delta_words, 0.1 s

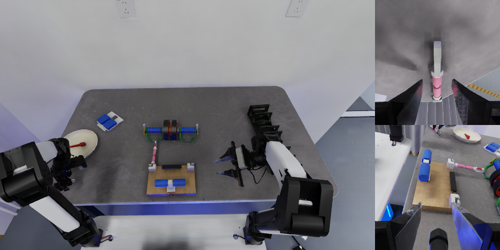R 116 651 336, -88 47 2, -5 -14 99, 38. L -558 786 318, -39 88 -27, 57 0 -82, 39. Camera 815, 0 76 64, 100 0 0

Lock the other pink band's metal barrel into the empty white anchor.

R open 1 L left 4 down 8 near 3 tipaway 0 open 1
